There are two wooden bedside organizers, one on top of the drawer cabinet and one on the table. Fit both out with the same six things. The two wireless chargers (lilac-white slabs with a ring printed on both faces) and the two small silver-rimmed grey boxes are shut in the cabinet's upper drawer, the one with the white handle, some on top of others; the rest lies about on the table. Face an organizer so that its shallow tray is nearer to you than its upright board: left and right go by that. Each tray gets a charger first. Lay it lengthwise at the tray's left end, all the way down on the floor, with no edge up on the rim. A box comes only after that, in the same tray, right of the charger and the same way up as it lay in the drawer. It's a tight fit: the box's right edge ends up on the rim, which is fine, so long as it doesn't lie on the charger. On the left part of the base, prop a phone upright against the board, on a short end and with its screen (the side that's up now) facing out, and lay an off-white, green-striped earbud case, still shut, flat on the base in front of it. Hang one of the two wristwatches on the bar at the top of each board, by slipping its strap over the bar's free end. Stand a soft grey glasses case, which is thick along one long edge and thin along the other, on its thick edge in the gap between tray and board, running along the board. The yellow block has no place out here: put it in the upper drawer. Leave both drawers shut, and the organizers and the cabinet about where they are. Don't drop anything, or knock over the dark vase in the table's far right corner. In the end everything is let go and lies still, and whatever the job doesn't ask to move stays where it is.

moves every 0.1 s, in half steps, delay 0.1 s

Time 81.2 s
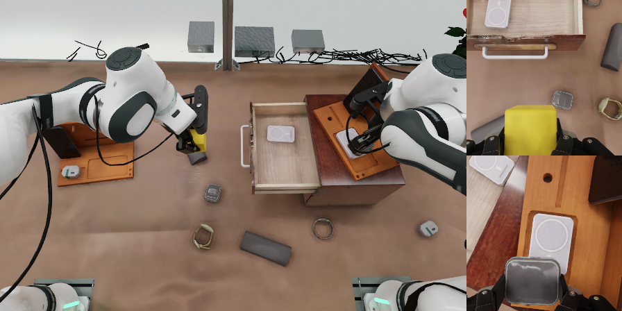C563 R599685351498600508589498546063e634585235 L480686354532595503502502400052e387589264

R527498461504512506490 L595520527498506500490
R527500463504512506490 L599524527498506500490
R525502463504512504490 L601528527498506500490
R527508461504514504490 L611532525498508500490
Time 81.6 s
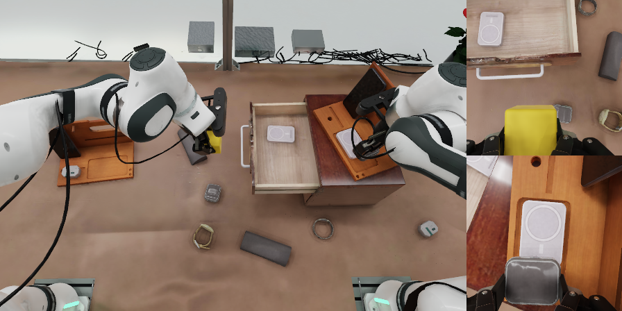C563 R604689348498600507591499541063e634585232 L493686353532595501496503400052e391591270

R521502465504510504490 L595530525498506500490
R515494470504508504490 L599536523498506500490
R507484474506506504490 L601542523498506500490
R503478478506504504490 L611546521498508500490
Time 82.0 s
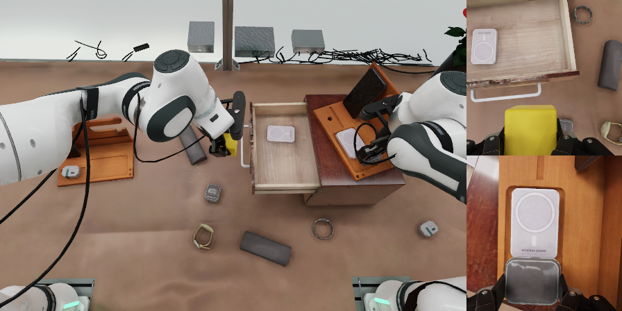C563 R607692346499600507592499538063e634586231 L503688351533595500491503400052e396594275

R503478480506504504490 L595542523
R501478478504502504490 L597550521498504500490
R501478480504502504490 L599556521498506500490
R500480486 L605562519500506500490
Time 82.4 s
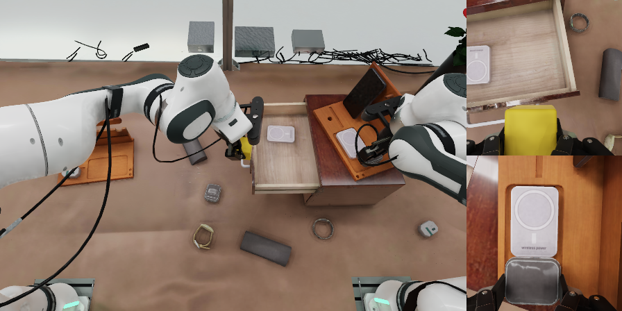C563 R607692345497600508593500537063e634586229 L514691350533594498486503401052e401599280

R500482490 L591556521
R500488494 L591562519498504500490
R500494498 L587566521500504500490
L585566521500504500490
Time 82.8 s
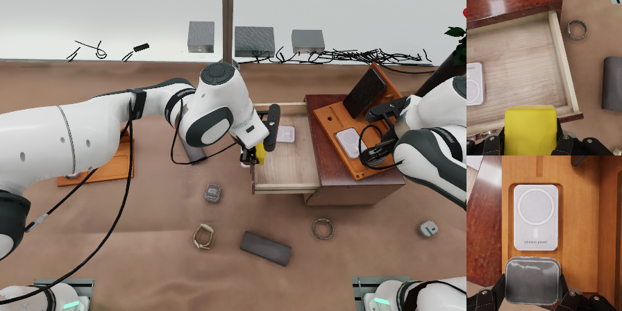C563 R607689343497599510593500536063e635587225 L525695348533594496481503402052e408605284

R500502504 L579564520500504500490
R500504504 L563556522
R498502504 L553552524
R498502504 L547550523500500500490
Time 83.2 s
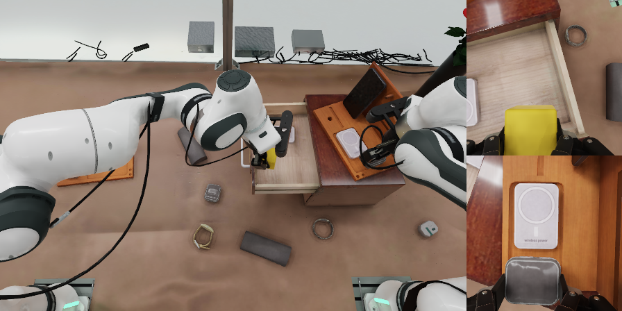C563 R607689343497599510593500537063e634587224 L533700347534594495477503403051e413611287

R498502506 L543548523
R498502506 L541548521
R498502506 L539548521502500502490
R498502506 L537548521
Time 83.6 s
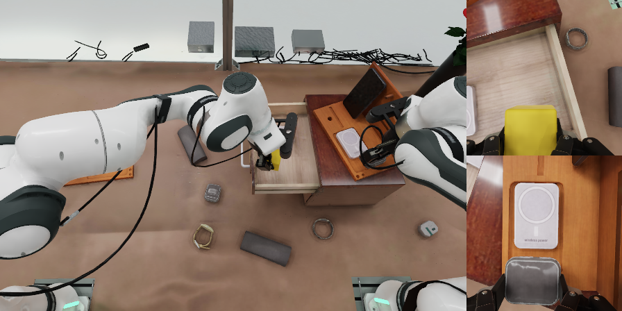C563 R607689343497599510593500537063e634587224 L537702347534594494476503403051e415613289

R498502506 L535548521
R498500506 L535548521500500502490
R498500506 L531546523
R498498504 L527542523
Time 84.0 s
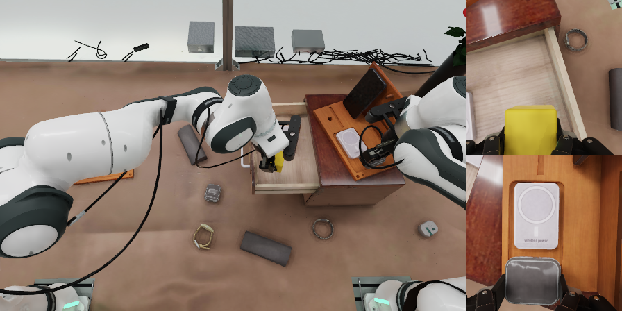C563 R607689343497600509593500537063e634587225 L539704346534594493474502403051e417616290

L523540525
L519538525
L517538523
L517538523
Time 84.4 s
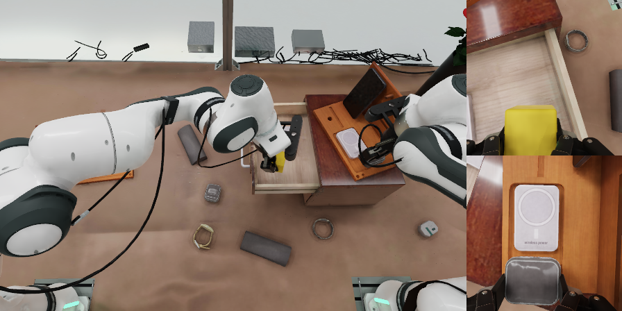C563 R607689344497600509593500537063e634587226 L540704347534594493474502403051e418617290

L517534521
L517528519
L514516514
L508504510
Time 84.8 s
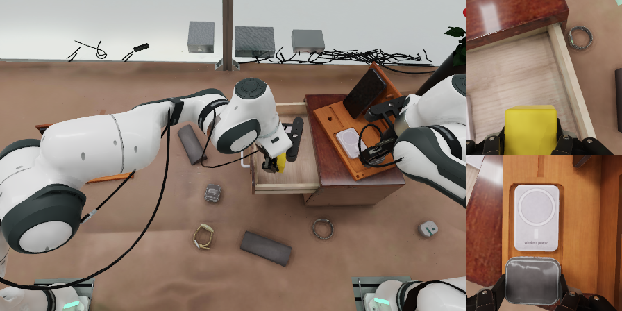C563 R607689344497600509593500537063e634587226 L542709348533594493474502403051e420620292

L502496504
L496490500
L494492498
L494496496
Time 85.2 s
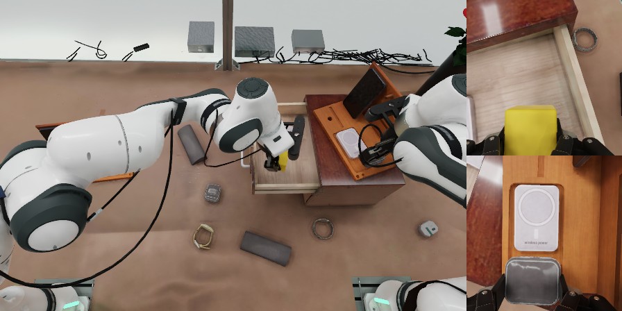C563 R607689344497600509593500537063e634587226 L543709350534594494475502403051e421622292

L492498496
L492498496
L492498496
L492498496
L492498496
L492498496
R502510496502498502490 L494516496
R502522492504498504490 L494536498
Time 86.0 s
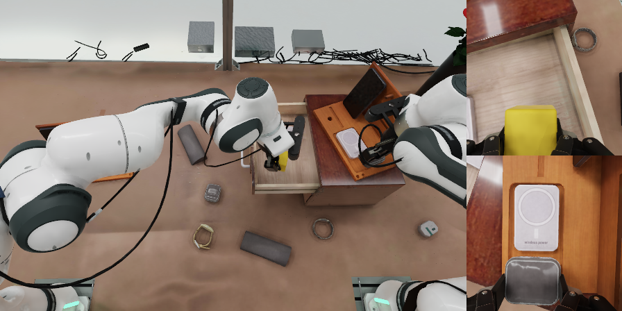C563 R607689344497600509593500537063e634587226 L543709349533594494475502403051e421622292

R502528492 L498554500
R500532496 L506566502
R498526498 L514564506
R496518502 L520562509
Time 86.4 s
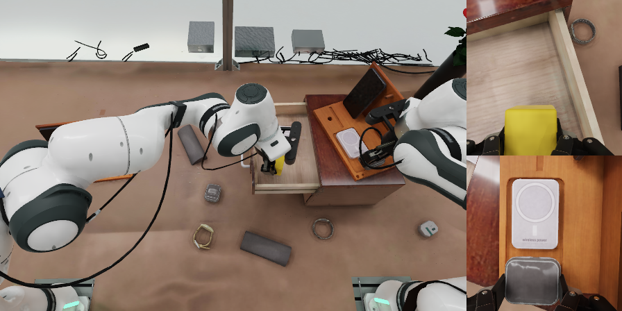C563 R608692343496600508593501537063e634587226 L540715348531595493475501403051e421622292

R494512502 L524552509502498494490
R494508504 L526542511502498494490
R496508504 L524530511502498494490
R496508504 L524520511502498494490
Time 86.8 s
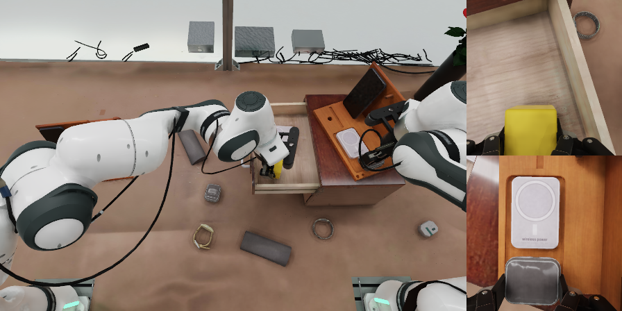C563 R608693343496600509593501537063e635587226 L540721348531595493475501403051e422624293

R496508502 L522514511502500494520
R498506500 L522512511502500494520
L522512511502500494520
L522512511502500494513
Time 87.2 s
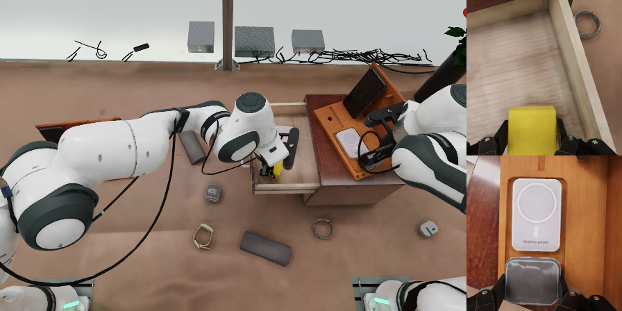C563 R607694343495599510593501538063e635587226 L541721348531595494475502403065e422625293

L520514509
L516514506
L512508504
L508502504
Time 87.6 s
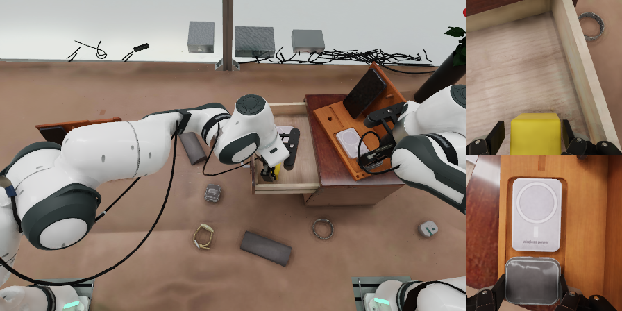C563 R607694343495599510593501538063e635587226 L542723349533594494475503403071e422626294

L506496504
L502494502
L500496498
R500504500 L494494496
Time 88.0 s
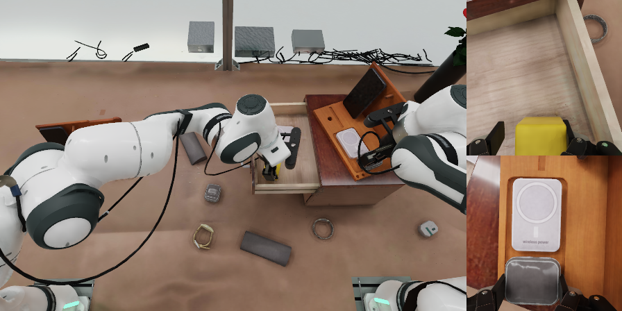C563 R607694343495599510593501538063e635587226 L544723350534594495476503403071e423627294

R500512500 L492492496
R500518500 L484466500
R500524498 L474440501
R500524498 L473422517496498496515
R498522500 L469410529494496490515
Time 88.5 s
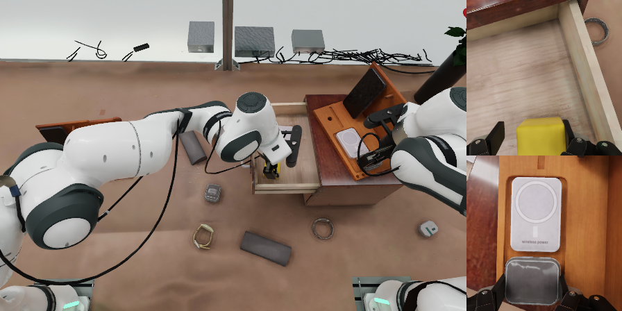C563 R607695343495599511593501538063e635587226 L544720351535594496476505403072e423627294

R498516502498498500523 L469424543490494486514
R498512504498498500523 L468442549488494484500
R498506504498500500523 L472468553488494484500
R498500502498500500516 L478484553489494482500
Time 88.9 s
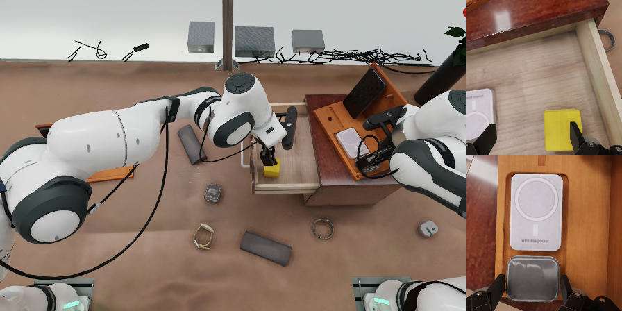C563 R607696343495599511592501538077e635587226 L541710360540591497480506402087e419624296

R500472496 L490496554489494480500
R500444492 L500506556489494476500
R501426468494512500482 L506512554489494476500
R504416444492522502482 L510516550489494478500
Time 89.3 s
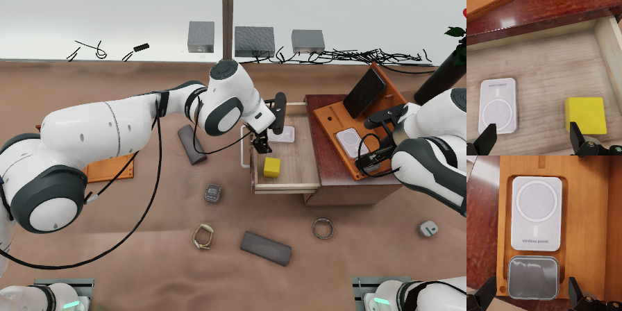C563 R607694342494599511593501538085e635588224 L538709370547588496485504401087e415626300

R504422432492530502483 L513514542491496480500
R524434427492534502500 L517514541491496480500
R542444423490538500500 L519512539493496480500
R552456428490538500500 L519512537493496480500
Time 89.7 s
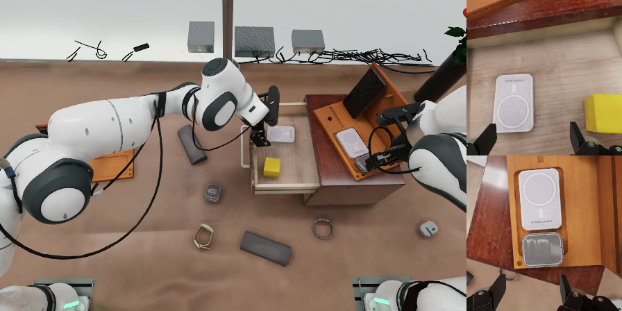C563 R608683334493599508596504527068e637591214 L538713377553585496488503401087e415632304

R572476436490540500500 L523514537493496480500
R586494443490542500500 L527516537493496482500
R592504451490540500500 L529516535492498484500
R597516457490540500500 L525508523494500486500
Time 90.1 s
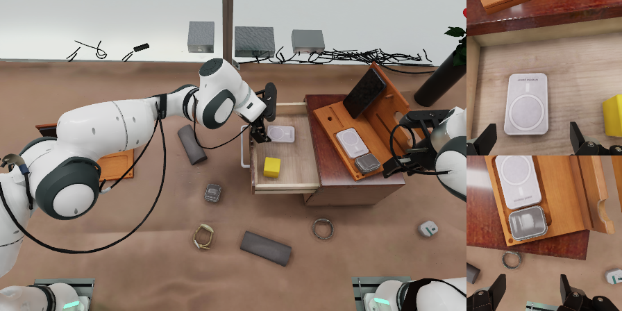C563 R616678326492600505599507510068e636596204 L539717383557582496491502400087e416638307

R601524463490540498500 L522500511494500488500
R599528465490540496500 L518492497494502492500
R603534469488540494500 L516486490494502492500
R607540469486540492500 L514484488494504494500
